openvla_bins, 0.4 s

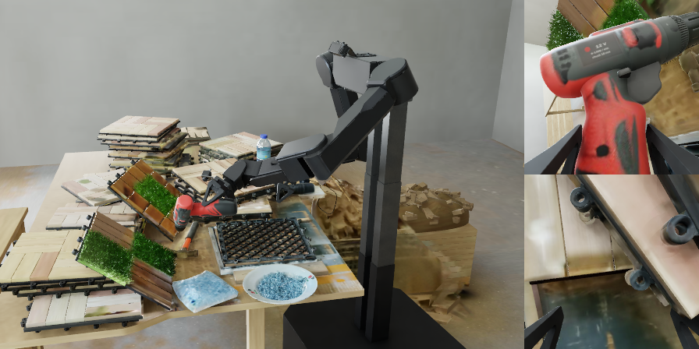R 63 79 2142, -41 86 29, -4 -34 94, 100. L -172 106 1733, -64 68 -36, 15 57 81, 57. Camera 878, 0 -94 -34

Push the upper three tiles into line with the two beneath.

126 130 123 129 130 128 253 128 128 128 128 128 128 42
